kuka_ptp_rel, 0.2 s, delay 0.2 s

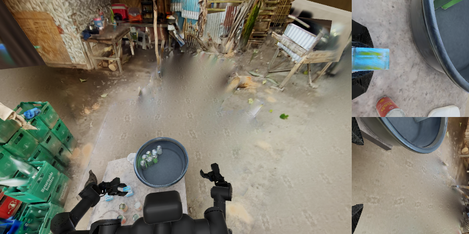R joints 8 -8 -18 -115 11 45 40, 481 -339 198, 78 21 -59, 26 -97 0, 95. L joints -18 68 -48 -82 22 -2 -48, 377 342 110, 15 -55 -82, -96 -27 0, 34. Camera -64 -55 1442, 68 -4 -73, -8 -100 -1

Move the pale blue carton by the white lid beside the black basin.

L: PTP_REL {A1 -0.30, A2 -0.32, A3 -0.01, A4 0.54, A5 -0.43, A6 -0.41, A7 -0.53}
L: GRIP(56.1)
